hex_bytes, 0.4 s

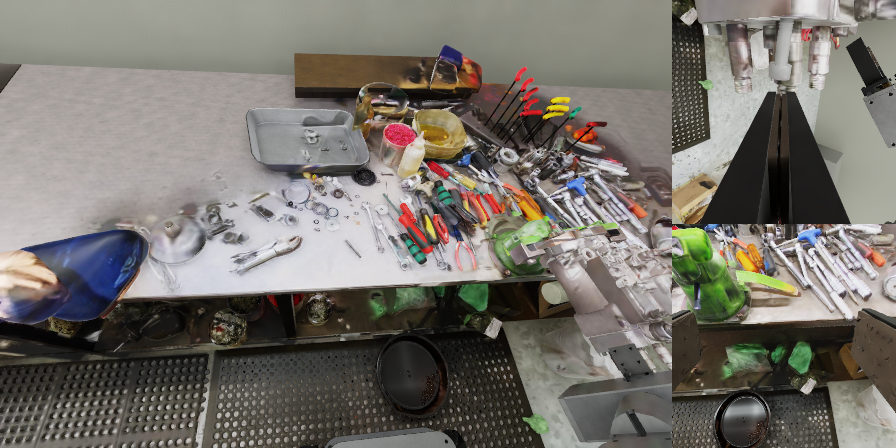R 760 436 87, -3 61 79, 100 0 4, 78. L 472 404 8, 79 58 17, 57 -81 13, 0. Camera 698, 8 86 50, 100 -10 0

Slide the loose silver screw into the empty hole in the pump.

800800800800800800036885812806800800800FFF
